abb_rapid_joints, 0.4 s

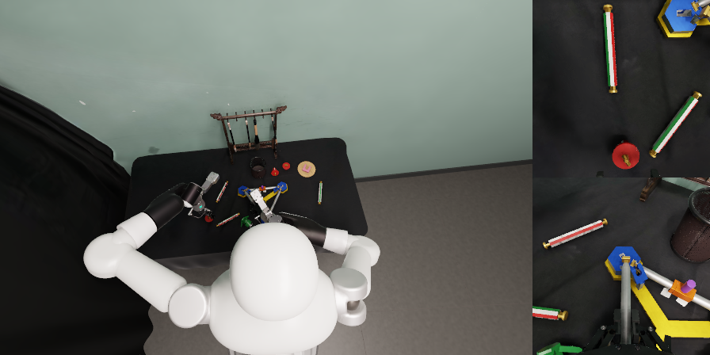R joints 41 27 -76 -101 68 27 -44, 448 62 59, 67 43 -60, 54 -84 0, 12. L joints -103 57 123 -97 -119 63 22, 392 292 94, 2 -1 -100, -46 -89 0, 57. Camera 0 -2 1267, 44 0 -90, -5 -100 -2
T_ROB_R: MoveAbsJ [40.9,27.0,-76.2,-101.3,68.1,26.7,-43.6], vmax, fine, tool0;
T_ROB_R: g_MoveTo 11.7;
T_ROB_L: MoveAbsJ [-103.1,56.9,122.8,-97.4,-118.7,63.2,21.8], vmax, fine, tool0;
T_ROB_L: g_MoveTo 57.4;

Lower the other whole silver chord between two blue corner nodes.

T_ROB_R: MoveAbsJ [40.5,26.6,-76.8,-100.1,67.3,25.8,-43.1], vmax, fine, tool0;
T_ROB_R: g_MoveTo 0.0;
T_ROB_L: MoveAbsJ [-106.6,54.7,128.2,-96.6,-120.1,61.6,20.1], vmax, fine, tool0;
T_ROB_L: g_MoveTo 58.0;
